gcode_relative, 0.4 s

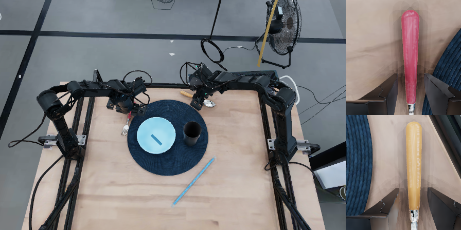R 299 -91 19, 18 38 -91, 91 -42 0, 29. L 203 229 19, 9 -3 -100, -21 -98 1, 29. Camera -286 26 1034, 43 0 -90, 2 -100 1

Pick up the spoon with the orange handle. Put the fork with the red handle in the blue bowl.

T1 G91 G1 X-0.9 Y0.5 Z-1.0 A0.0 B-0.1 C0.5 S0.0
T2 G91 G1 X-1.1 Y-0.8 Z-0.9 A0.1 B-0.1 C-0.3 S0.0
